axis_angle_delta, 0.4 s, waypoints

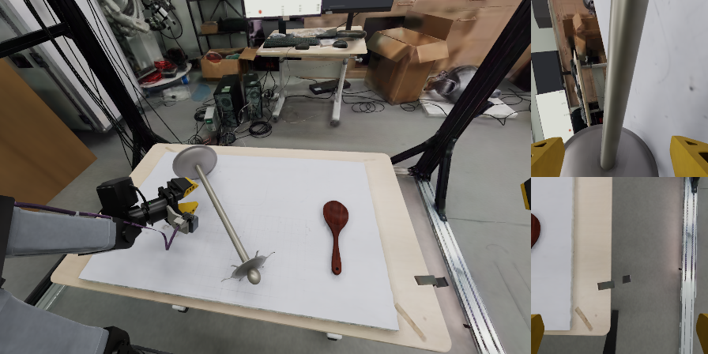R 274 -353 299, 45 2 -89, 1 -100 -1, 93. L 380 303 88, 76 -53 -36, -29 22 -93, 62. Camera 54 6 555, 65 16 -74, 16 -98 -8

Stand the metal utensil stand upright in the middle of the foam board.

left position: 2.9 -2.6 -1.1; rotation: 0.81 -0.53 -0.27 6.0; gripper: 5.3
